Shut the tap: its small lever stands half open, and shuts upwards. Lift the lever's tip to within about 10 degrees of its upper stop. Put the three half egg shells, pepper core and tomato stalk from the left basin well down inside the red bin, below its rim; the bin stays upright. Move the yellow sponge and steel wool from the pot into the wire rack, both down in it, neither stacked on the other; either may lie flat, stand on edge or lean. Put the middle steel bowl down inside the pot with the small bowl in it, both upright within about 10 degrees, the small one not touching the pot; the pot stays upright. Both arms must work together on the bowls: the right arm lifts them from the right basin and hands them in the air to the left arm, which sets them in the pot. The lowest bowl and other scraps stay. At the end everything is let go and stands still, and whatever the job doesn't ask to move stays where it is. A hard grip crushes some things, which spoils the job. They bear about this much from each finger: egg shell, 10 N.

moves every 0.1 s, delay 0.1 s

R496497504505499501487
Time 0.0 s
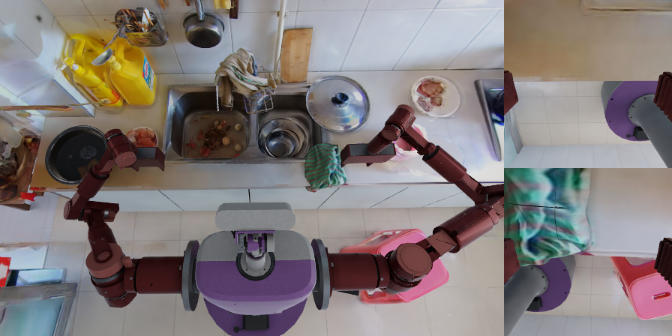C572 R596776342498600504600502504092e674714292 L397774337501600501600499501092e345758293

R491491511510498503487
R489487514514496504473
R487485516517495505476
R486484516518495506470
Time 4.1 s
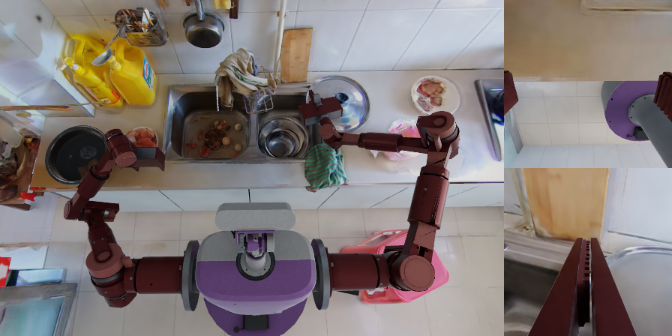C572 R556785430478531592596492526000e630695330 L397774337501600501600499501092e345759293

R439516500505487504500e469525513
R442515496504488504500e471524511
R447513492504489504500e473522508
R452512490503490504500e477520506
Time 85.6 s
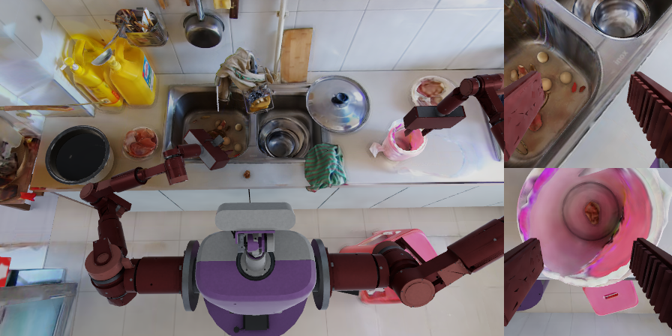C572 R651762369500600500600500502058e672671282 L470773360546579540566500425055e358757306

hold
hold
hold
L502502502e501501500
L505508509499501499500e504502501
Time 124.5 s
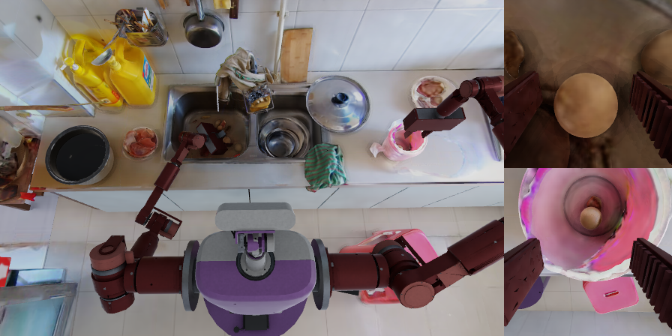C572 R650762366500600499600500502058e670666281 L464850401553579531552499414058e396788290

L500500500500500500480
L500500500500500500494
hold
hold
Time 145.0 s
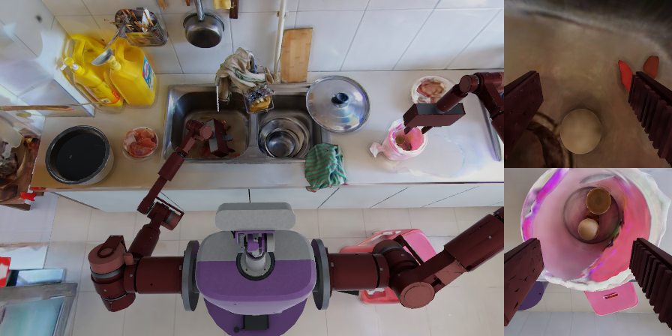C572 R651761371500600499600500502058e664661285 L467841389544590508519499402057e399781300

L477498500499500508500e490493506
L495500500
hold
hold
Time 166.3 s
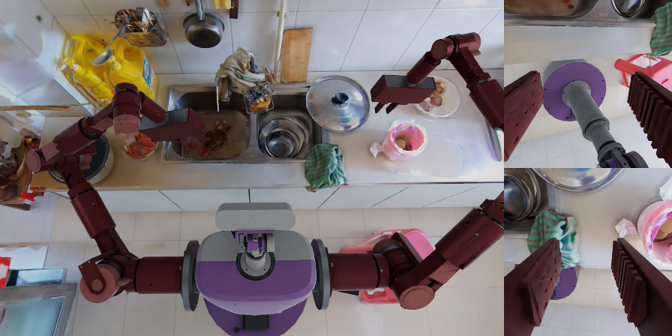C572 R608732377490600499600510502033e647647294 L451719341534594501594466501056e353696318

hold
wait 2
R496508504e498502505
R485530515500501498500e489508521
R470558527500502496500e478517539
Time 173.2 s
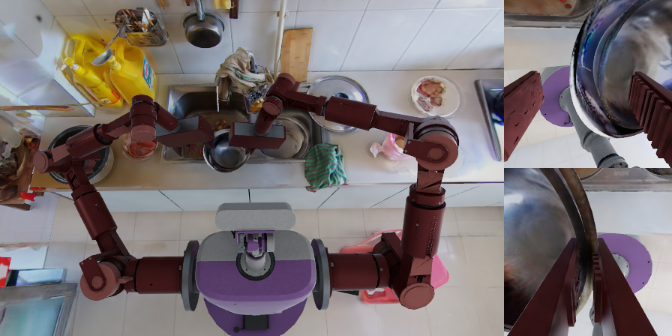C572 R492740341478598499598522502007e590641311 L457735342534594501594466501056e353703319

L502507498
hold
hold
hold
L500500500500500500460
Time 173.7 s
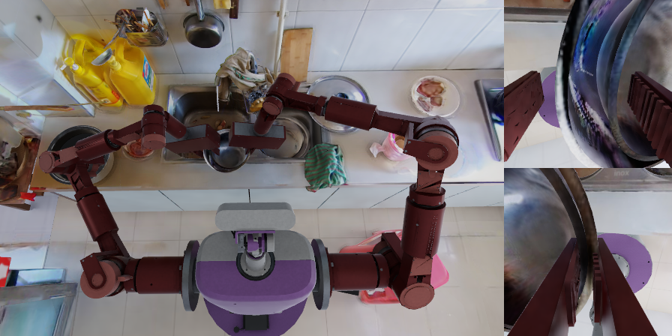C572 R492740341478598499598522502007e590641311 L459741340534594500594466501056e354707319

L500500500500500500460
L500500500500500500467
R500500500500499500493 L500500500500501499472
R500500500501499500493 L500500500500501500472
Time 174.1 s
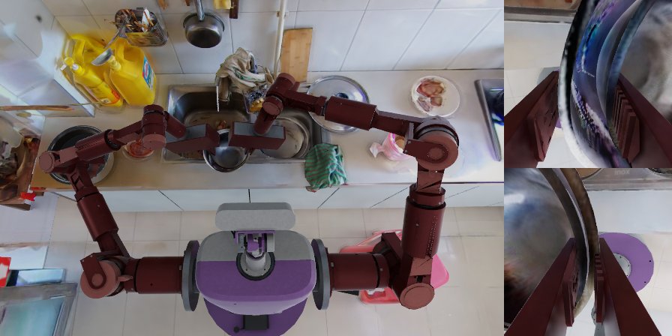C572 R492740341478598499598522501008e590641311 L459742341533594500594467503029e354707319

R501500500501500500493 L501500500500501500472
hold
hold
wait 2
R500500500500500500533
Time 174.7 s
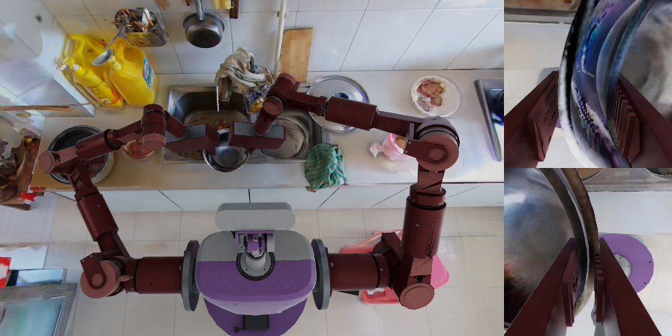C572 R492740341478597499597522501008e590641310 L459741341534594500594466502029e354707319

R500500500500500500533
R500500500499501500513 L500500500500498500489
L499500501500498500495
L499500500500499500495
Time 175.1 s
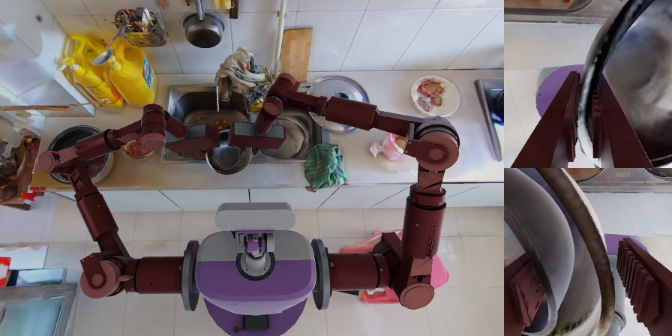C572 R492740342478597499597522503040e590640310 L459741341534594500594466501006e354707319

L500500500500500500495
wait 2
R503488500
R506476500
R517467501501500500508
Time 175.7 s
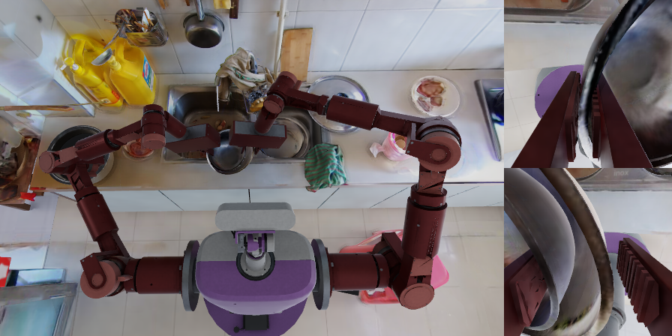C572 R493737341478597499597522502041e592640309 L460741341535594500594465501006e354707319

R526461501501500500508
R534464501500500500516
R538468500500500500514e538497490
R533475500500500500512e533501493
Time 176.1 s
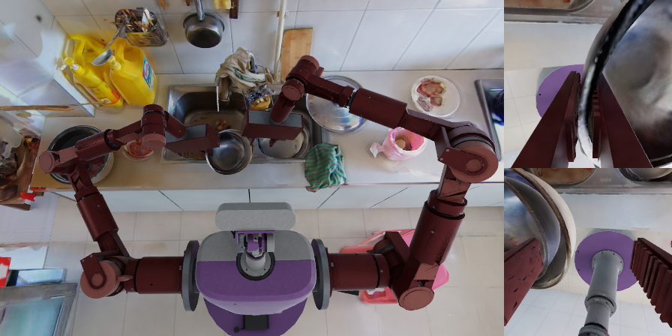C572 R503723342478598499597522502059e600635304 L459741341534594500594466501006e354707319

R525481501500500501508
R513490501
R503497500
hold
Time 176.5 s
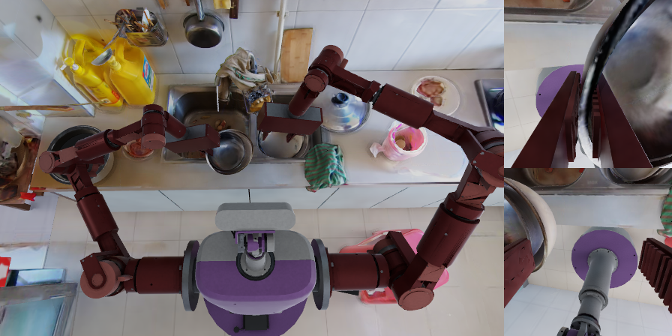C572 R514715343478597499597522501071e612635302 L459741341534594500594466501006e354708319

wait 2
L493499507500498499495e495504497
L472498525500494497495e482517487
L439499546501488495495e466531473
L402506557501482495495e453541456
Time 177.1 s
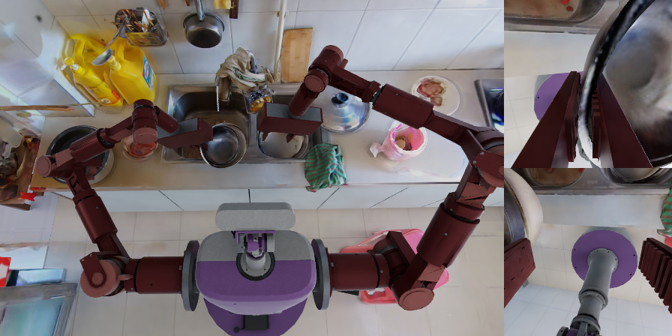C572 R514715343478597499597522502071e612635302 L455740345536593502593464504006e351710317

L366516553500477497495e447543440
L335527535498474500495e446538426
L399519512498484501495e470520454
L392521493497483503495e474513450
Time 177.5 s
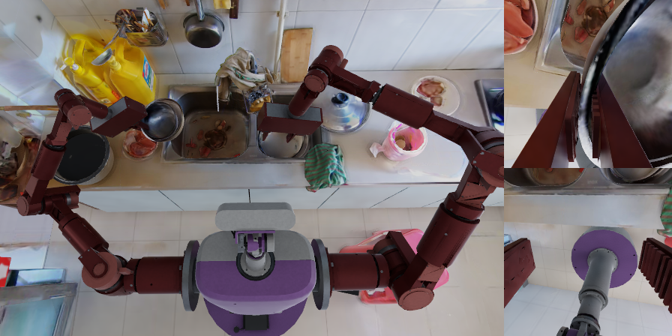C572 R514715343478597499597522502071e612635302 L395747366537592515585460535006e328728290

L338525473495478507495e465511424
L393517476495484505495e479504450
L410510463496487505495e484499454
L381508443494485508495e482493440
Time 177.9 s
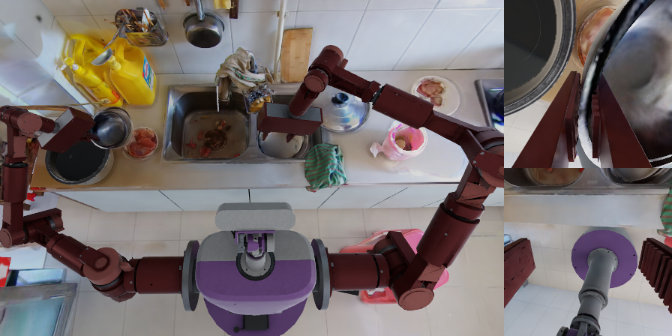C572 R514715343478597499597522502071e612635302 L346754356526595518576468556006e318731267

L394503439493485508495e486489446
L441498460496491505495e493492467
L479499484499496502495e497496487
L497500497
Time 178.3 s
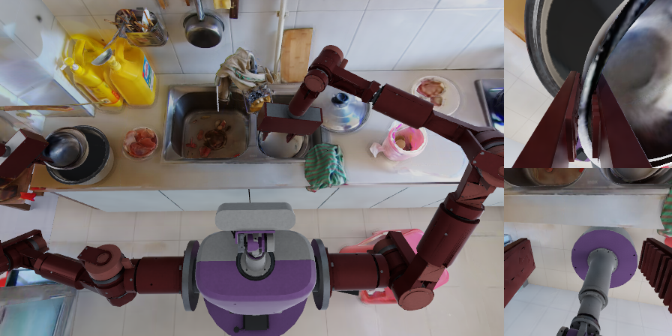C572 R514715343478597499597522502071e612635302 L311755336514598515568479570006e314728250

hold
hold
hold
L500510504e500502500
L501535512e501505496
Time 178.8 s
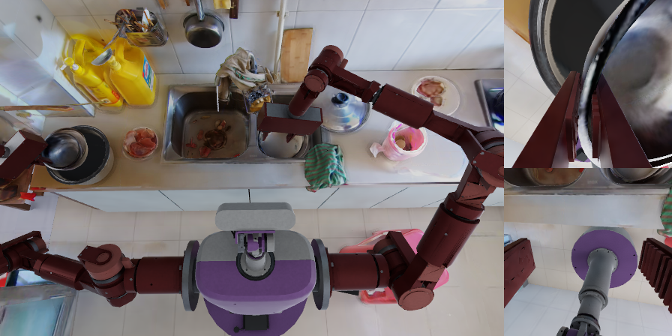C572 R514715343478597499597522502071e612635302 L311756336514598515568479570006e314728248

L501562516e501508491
L500577512e501509488
L500573505e501507488
L500549499e501504492
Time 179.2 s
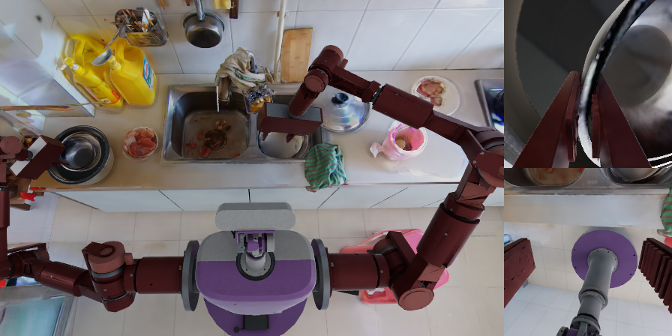C572 R514715343478597499597522502071e612635302 L311781342515598516568479570005e314731245

L500521497e500502497
L500504499
hold
hold
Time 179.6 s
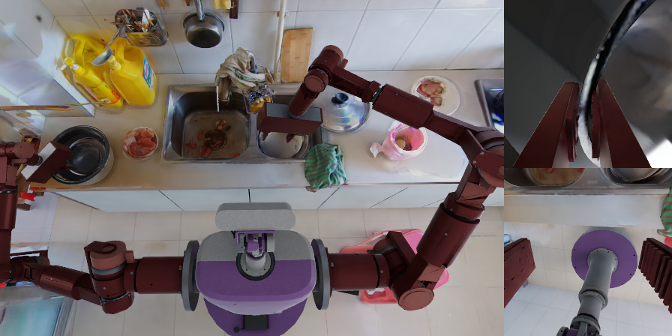C572 R514715343478597499597522502071e612635302 L311790342515598515568479571005e314732243

hold
L500500500500500500517
L500500500500500500517
L500500500500500500505
hold
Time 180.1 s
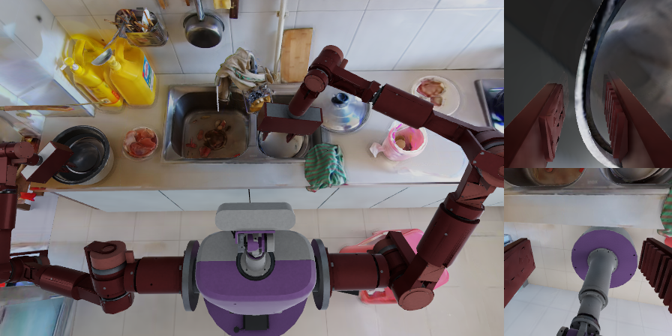C572 R514715343478597499597522502071e612635302 L311790342515598515568479571022e314732243

hold
hold
hold
hold
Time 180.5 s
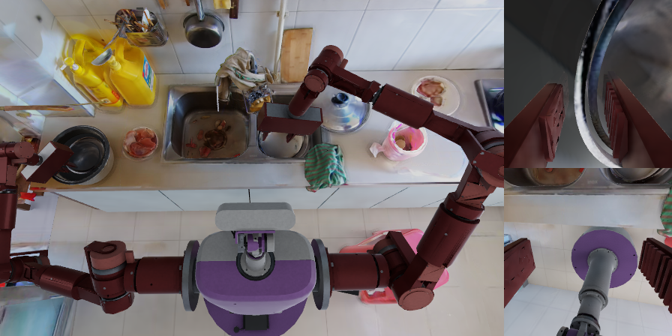C572 R514715343478597499597522502071e612635302 L311790342515598515568479570022e314732243

L498489498
L497478497
L495466495
L494458494
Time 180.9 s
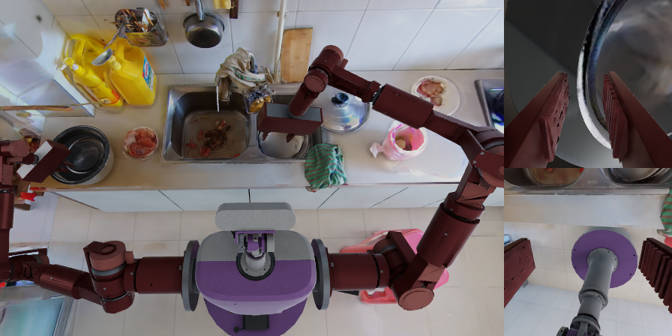C572 R514715343478597499597522502071e612635302 L310784341514598515568479570022e314731243

L499456489500500500512
L505456484500500500512
L509459481501500500520
L511462479501500500517
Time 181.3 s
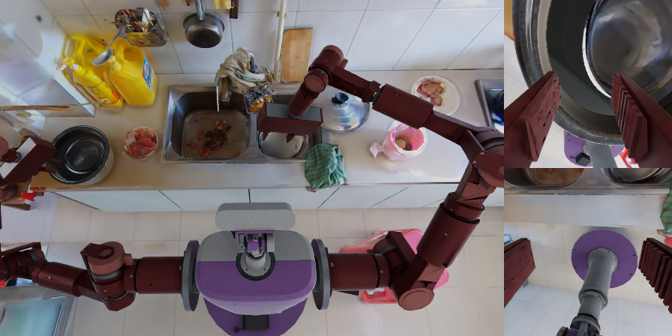C572 R514715343478597499597522502071e612635302 L310768336515598514568480570033e313728243

L509469482500500500514
L507476486500500500510
L504488493
L500497499
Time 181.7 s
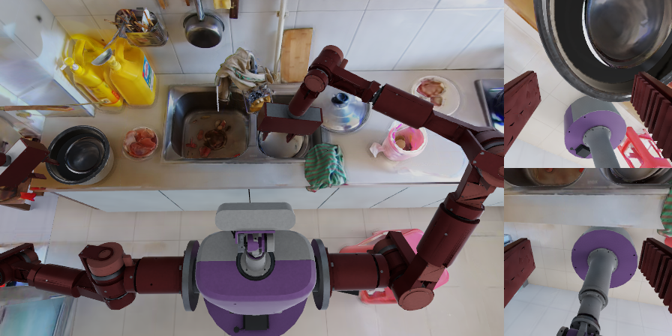C572 R514715343478597499597522502071e612635302 L314754328515598515568479570061e312725240

hold
hold
hold
hold
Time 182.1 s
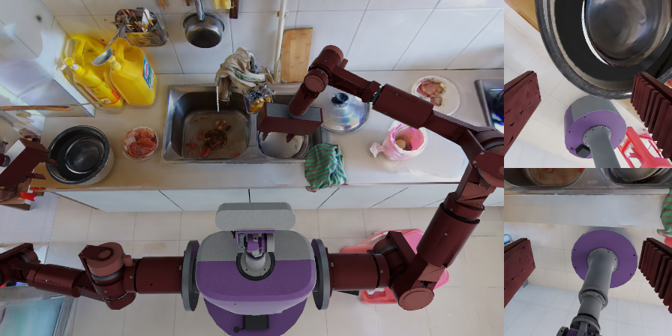C572 R514715343478597499597522502071e612635302 L315753328515598515568479570061e312724239

hold
hold
hold
hold
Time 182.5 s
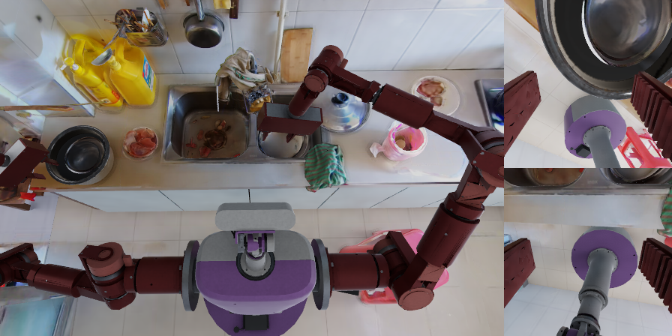C572 R514715343478597499597522502071e612635302 L315753328515598515568479570061e312724239

hold
hold
hold
hold
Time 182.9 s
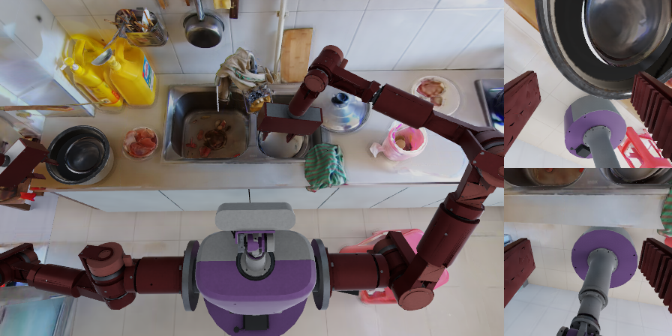C572 R514715343478597499597522502071e612635302 L315753328515598515568479570061e312724239

hold
hold
hold
hold
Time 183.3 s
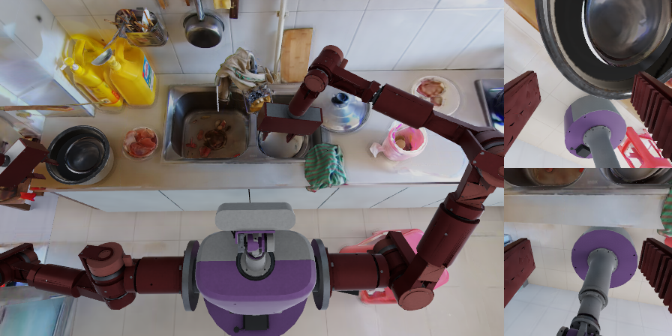C572 R514715343478597499597522502071e612635302 L315753328515598515568479570061e312724239

done
